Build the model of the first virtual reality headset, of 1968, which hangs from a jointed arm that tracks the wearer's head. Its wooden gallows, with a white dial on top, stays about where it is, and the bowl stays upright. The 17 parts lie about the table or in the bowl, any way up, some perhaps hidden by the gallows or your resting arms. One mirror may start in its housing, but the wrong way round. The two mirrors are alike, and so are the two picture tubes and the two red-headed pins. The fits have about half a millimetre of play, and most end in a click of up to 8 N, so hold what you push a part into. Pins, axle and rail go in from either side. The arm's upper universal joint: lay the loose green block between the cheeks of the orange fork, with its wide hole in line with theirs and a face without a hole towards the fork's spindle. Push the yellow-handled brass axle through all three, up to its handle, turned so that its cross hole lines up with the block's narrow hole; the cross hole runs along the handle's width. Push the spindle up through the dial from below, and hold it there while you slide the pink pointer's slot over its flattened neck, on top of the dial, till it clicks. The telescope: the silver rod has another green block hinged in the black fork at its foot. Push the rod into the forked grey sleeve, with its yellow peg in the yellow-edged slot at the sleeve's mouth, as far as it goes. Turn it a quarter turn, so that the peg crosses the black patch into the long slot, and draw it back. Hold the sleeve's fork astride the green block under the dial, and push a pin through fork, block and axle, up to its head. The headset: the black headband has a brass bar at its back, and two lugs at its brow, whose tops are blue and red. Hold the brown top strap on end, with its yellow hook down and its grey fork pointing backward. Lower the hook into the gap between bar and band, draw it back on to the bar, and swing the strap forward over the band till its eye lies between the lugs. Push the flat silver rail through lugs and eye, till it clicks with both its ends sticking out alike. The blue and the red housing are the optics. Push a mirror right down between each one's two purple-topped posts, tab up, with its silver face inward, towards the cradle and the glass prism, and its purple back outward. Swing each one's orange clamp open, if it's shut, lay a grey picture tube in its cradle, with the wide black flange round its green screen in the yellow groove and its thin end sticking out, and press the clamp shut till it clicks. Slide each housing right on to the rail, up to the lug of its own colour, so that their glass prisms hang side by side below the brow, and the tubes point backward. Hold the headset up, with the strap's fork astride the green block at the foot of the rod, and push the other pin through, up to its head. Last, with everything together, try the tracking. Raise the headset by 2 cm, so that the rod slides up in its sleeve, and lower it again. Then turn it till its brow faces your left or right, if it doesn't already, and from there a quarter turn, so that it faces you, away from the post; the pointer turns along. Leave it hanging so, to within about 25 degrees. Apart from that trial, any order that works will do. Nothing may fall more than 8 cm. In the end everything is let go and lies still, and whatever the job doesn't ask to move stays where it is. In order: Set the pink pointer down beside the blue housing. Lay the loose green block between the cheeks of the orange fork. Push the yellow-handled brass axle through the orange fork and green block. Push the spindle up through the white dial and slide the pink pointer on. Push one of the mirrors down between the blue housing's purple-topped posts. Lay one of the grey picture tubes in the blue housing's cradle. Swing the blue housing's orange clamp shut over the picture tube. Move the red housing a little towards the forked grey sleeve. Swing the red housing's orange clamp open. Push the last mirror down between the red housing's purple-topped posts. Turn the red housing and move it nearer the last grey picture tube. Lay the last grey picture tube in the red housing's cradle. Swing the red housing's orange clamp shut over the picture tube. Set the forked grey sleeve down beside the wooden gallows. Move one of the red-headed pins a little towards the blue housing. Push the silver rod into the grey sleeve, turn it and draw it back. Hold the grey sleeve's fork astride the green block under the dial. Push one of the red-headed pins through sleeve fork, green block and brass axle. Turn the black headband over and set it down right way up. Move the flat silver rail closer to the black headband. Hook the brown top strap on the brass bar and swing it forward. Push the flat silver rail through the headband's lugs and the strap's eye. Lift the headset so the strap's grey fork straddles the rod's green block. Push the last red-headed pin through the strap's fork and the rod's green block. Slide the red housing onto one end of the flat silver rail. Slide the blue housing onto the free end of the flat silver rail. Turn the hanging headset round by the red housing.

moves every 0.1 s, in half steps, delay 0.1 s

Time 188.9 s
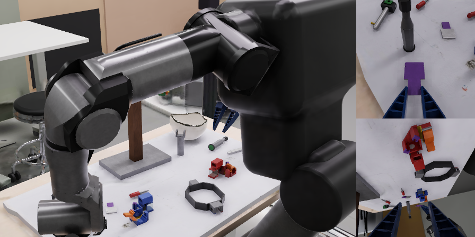C523 R530659590456572447564484425038e618594598 L441685498485565574598498521017e462575431

R483504478503492506500 L493492505496490498490
R481504475503492508500 L495494505494490497490
R481504475503492508500 L496496503494490497490
R481504475503492508500 L495494505494490497490
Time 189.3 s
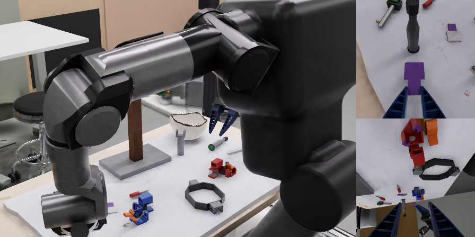C523 R527660586455571446568489428038e616596597 L440684499482568571596498526017e462573430

R481504475503490508500 L496494503495490495490
R484504480503492506500 L495494505497492496490
R482504480503492506500 L496496503494492497490
R481504477503492508500 L498496504494490497490
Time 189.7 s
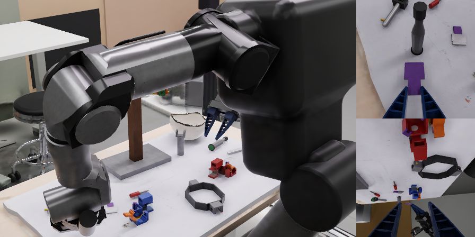C523 R523661581454570445573494432038e614599596 L438683500479572567594497533017e462571429

R479502475503492508500 L498494504497490496490
R481504475503492508500 L498494504495490495490
R481504475505490509500 L498494504495490495490
R481504475505490509500 L497492510497490496490
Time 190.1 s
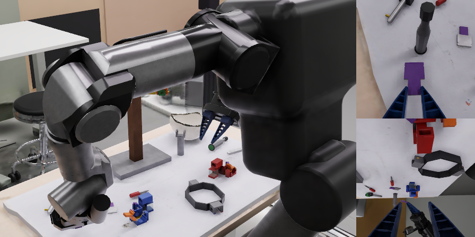C523 R520662577453569444577500436038e613601595 L438683501477574563592496539017e462570429

R482502480503492506500 L498496504495492495490
R482502480503494506500 L499494506497492496490
R481502477503492508500 L497494506497492496490
R481502473503492508500 L499494506495490495490
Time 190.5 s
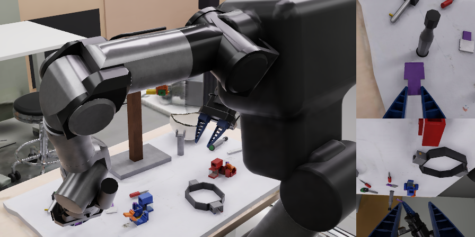C523 R516662572453567443580506441038e610603594 L438682502475577558589494545017e459568432

R481504477503492508500 L497494506495490495490
R481504475503492508500 L499494506495492495490
R481504477503492508500 L497494506495492495490
R482502480503492508500 L499494506497492496490
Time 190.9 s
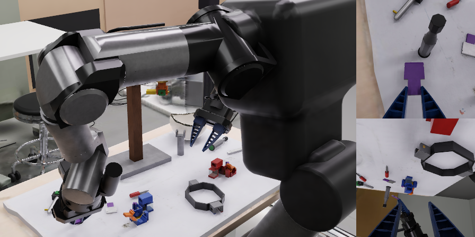C523 R513663568452566442583511445038e608605593 L437681503475580554586493551017e457565435

R482504480503494506500 L499494506496492498490
R483504478505494507500 L501496504495492495490
R481504475505492509500 L503496508495492493490
R479502475503490510500 L501494508497492496490
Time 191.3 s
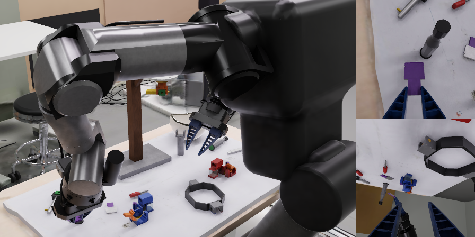C523 R509664563451565442585518450038e606607591 L437681503474584548582492557017e456563439

R481504477503492508500 L501494508497492496490e498498504
R481504477505494509500 L503496506495490493490e500498502
R482504480503494508500 L503496506497490494490
R483502478503492508500 L501496506497492496490
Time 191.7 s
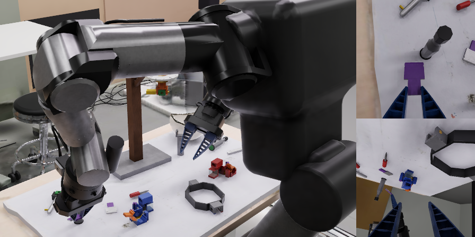C523 R506665559450564441586524454038e603609590 L437680504474586545578492562017e455562440

R483504478503492508500 L503496506497492496490
R481502475505492509500 L505496509497492494490
R481504477505494509500 L505496507495492493490
R479502475503492508500 L503496506495492493490e500502500
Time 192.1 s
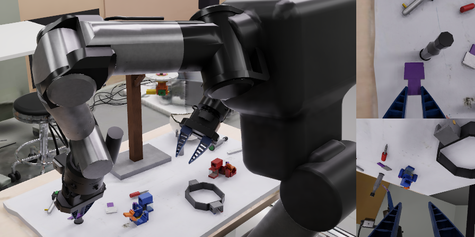C523 R502666554449562440586532460038e600611588 L438679505475588540573490567017e454560443

R481504475503492508500 L503496508495492493490e502506496
R482504480503494506500 L503498504497490494490
R484504480503494506500 L503498504497492496490
R483504478505494509500 L505496507497492494490
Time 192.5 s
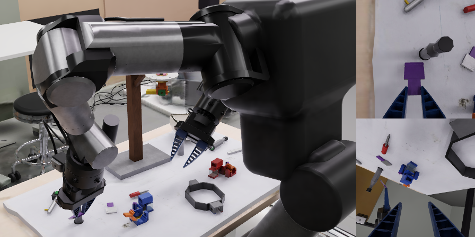C523 R498666550449560439586537465038e597612586 L438679507476591535569490572017e453560444

R481504477505494509500 L507496507497492492490
R481504475505492509500 L505496507495492493490
R481504475505492509500 L503498506495492493490e500508500
R481504475503492508500 L503496508497492494490e501510496
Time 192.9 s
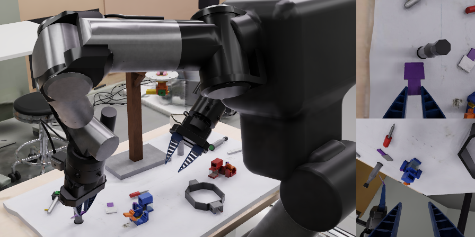C523 R495667546448560438585543470038e595614585 L440678508479593532565489575017e453559447

R482502480503494508500 L503498504497492494490
R482502482503494508500 L504498502497494496490
R483504478505494509500 L505498507497492494490
R481504475503494508500 L507498507495492491490
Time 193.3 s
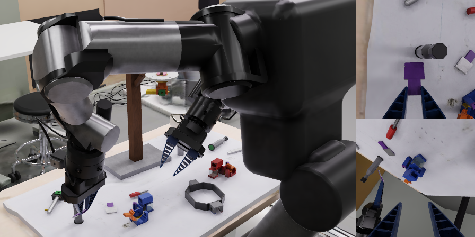C523 R491668541447558438583549475038e591615582 L441678509483594528560488579017e452560448

R481504475503492508500 L505498509495492493490
R481504477503492508500 L503498506495492493490e500510502
R481502475505492509500 L505498507495492493490e500512500
R484502480503494506500 L505498507497492494490
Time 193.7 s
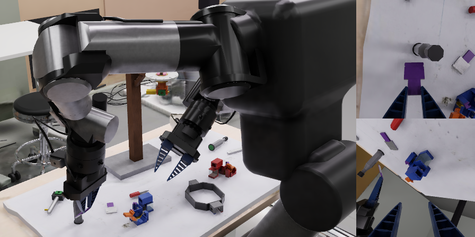C523 R488669537447556436582554481038e588616580 L442677510486596524556488582017e452560450

R482502480503494508500 L507498505497494494490
R480504479505494509500 L505498507497492494490
R481504475505494509500 L507498509497492492490
R481504475505492509500 L507496509497494492490
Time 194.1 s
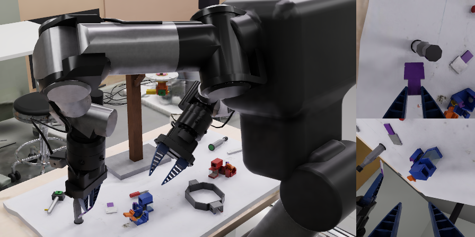C523 R485669533447555436579560486038e585617578 L444677511490597520550488585017e451561451

R483504476503492508500 L505496509495494491490
R481502475503494508500 L507498509495492491490
R482504480503494506500 L507496511497494494490
R491502489501496504500 L512496514495492489490
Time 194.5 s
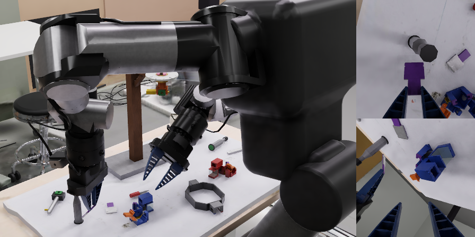C523 R481670527447553434576565492038e582618576 L446677512495599516545488588017e451562455

R496500498 L518496518492486483490
L520494521490486483490
L520494521490488483490
L522494521492488481490
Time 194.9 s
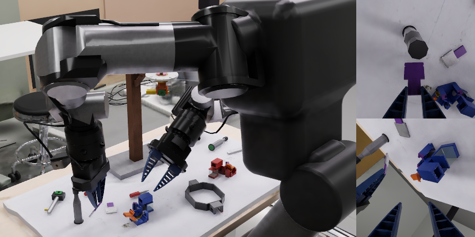C523 R480670527447553434575565492038e580618575 L450676515507599509535489593017e450563460

L521494523492488481490
Re499494510 L514496516495492489490
Re498494512 L514496516495494489490
R502502502 L520494515492492483490
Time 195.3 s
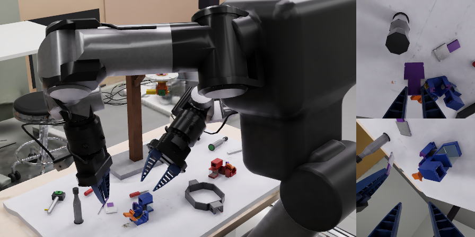C523 R480670527447553434575566492038e580618575 L454676518516599505529490595017e450566464

L523492521492492481490
L518494516494494487490
L518496514494494487490
L522494517492494483490
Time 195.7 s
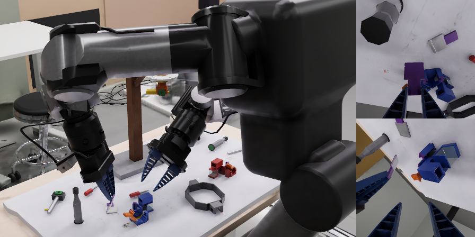C523 R480670527447553434575565492038e580617576 L458675521528596500523494597017e451569470

L522494519492494483490
L520496517494494485490
L511498509497496492490
L511496507497498492490
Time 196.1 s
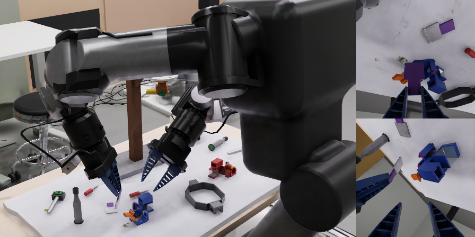C523 R480670527447553434575566492038e580617576 L462674524537593497519496598017e452572476

L515494506495498489490
L517496510496498487490
L513496510495498489490
L513498508495496491490
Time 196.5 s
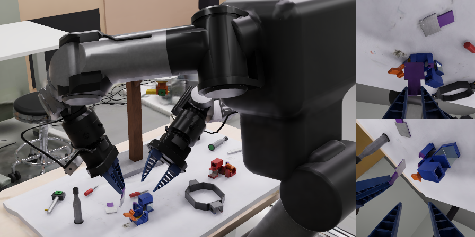C523 R480670527447553434575566492038e580617576 L465673525544590494518498598017e453574479

L511496507497498492490
L511496507497498492490
Re499494510 L509498507497498494490
Re499494510 L509502505499498494490
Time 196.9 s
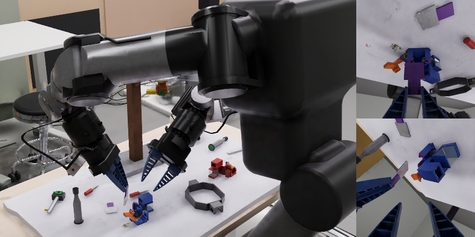C523 R480670527447553434575566491038e580617577 L466672526548587492517500599017e454577482

L507504505
L508508503499498494490
L508508503497500494490
L508508503
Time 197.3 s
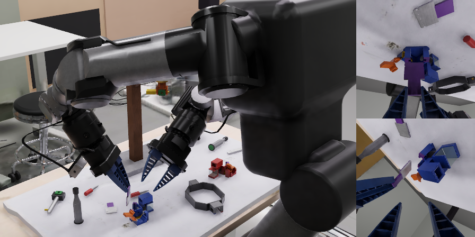C523 R480670527447553434575566492038e580616577 L468673527551585491517501599017e455579485

L507506505499498496490
L508506503499498494490
L508508503499498494490
L508508503
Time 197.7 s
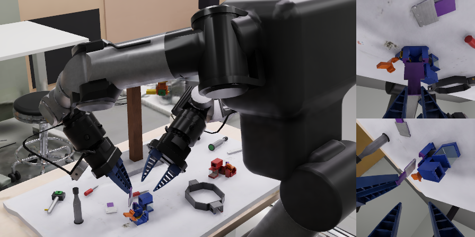C523 R480670527447553434575566492038e580616577 L469675528553584490516501599017e457581487

L506504503
hold
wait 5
L500498500500500498490
L502496500
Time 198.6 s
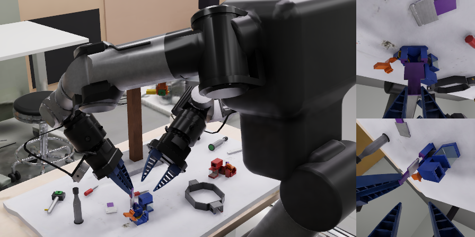C523 R480670527447553434575566492038e580616578 L469675528555583490516501599017e458582488

L502502500
L500506500
L500506498
L500506498
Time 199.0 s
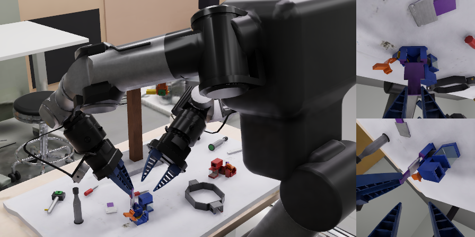C523 R480670527447553434575566492038e580616578 L469676528555583490516501599017e458583489

L500508500
L500506500
L500506498
L498508498
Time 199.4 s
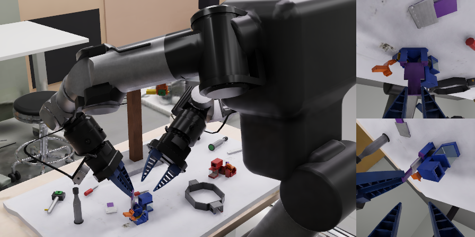C523 R480670527447553434575566492038e580616578 L470677528555583490516501599017e459584489

L500506498
hold
hold
hold
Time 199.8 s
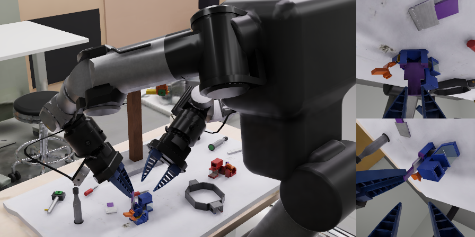C523 R480670527447553434575566492038e580616578 L470678528555583490516501599017e459585490

hold
L500504500
L500508500500500498490
L500510500
L500508500
L500506500
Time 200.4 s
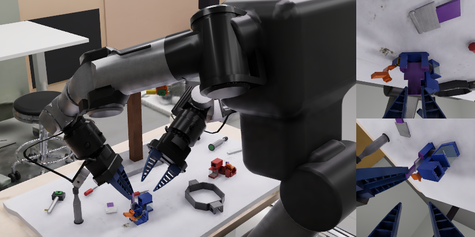C523 R480670527447553434575566492038e580616578 L469679528555583490516501599017e460586491

L500508500
L500510500
L500508500
L500508500
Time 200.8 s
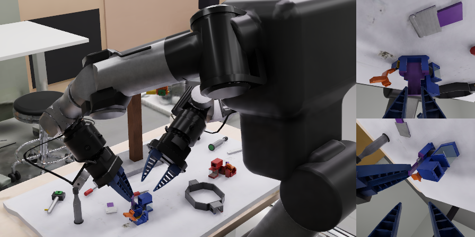C523 R480670527447553434575566492038e580616578 L469681528555583490516501599017e462588492

L500508500
L502510500
L502508500
L500504500
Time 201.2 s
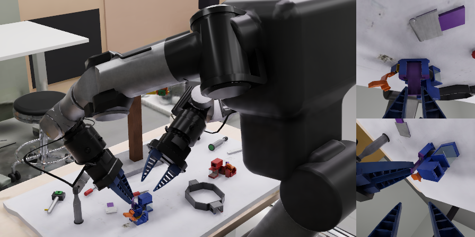C523 R480670527447553434575566492038e580616578 L469682528556583490516501599017e463589493

L500504500
L502504500
L502504500
L500504500
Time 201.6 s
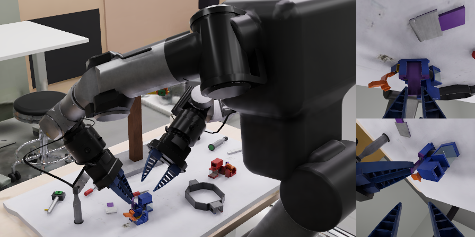C523 R480670527447553434575566492038e580616578 L469682528556582490516501599017e463589493

L500504500
L500504500
L500504500
L500504500500500500514
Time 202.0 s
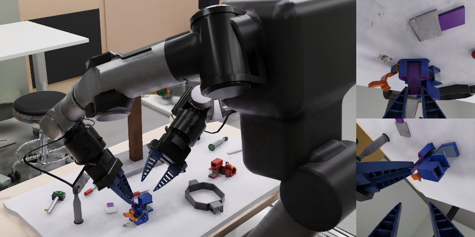C523 R480670527447553434575566492038e580616578 L469682528556582490516501599017e463589494

L500504500500500500510
L500504500500500500507
hold
hold
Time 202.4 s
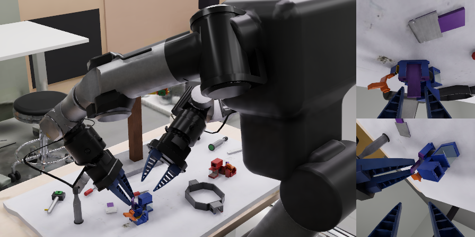C523 R480670527447553434575566492038e580616578 L469683528556582491516501599027e463589494

hold
L478464501500494502512
L454426500499488504512
L452428496503476508507
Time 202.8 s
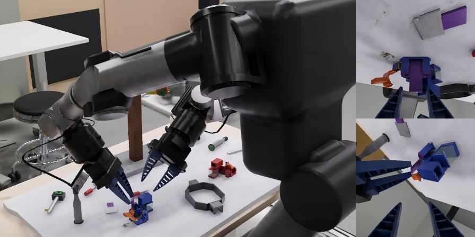C523 R480670527447553434575566492038e580616578 L465676527555583492511502599037e460585488

L477452489503468510500
L491466477501466510500
L491470477501466508500
L489472474501464508500
